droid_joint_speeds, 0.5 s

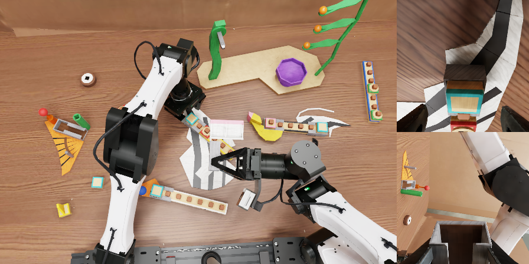R joints 25 67 19 46 -59 -101, 203 -2 243, 13 99 -1, -17 3 98, 38. L joints -21 140 122 -77 13 -66, 408 55 57, -19 -18 -96, 71 -71 -1, 61. Camera 44 46 888, 34 -2 -94, -6 -100 0

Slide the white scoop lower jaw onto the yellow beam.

[0.00, 0.00, 0.00, 0.00, 0.00, 0.00, 1.00, 0.00, -0.01, -0.20, 0.22, 0.01, 0.02, 0.35]
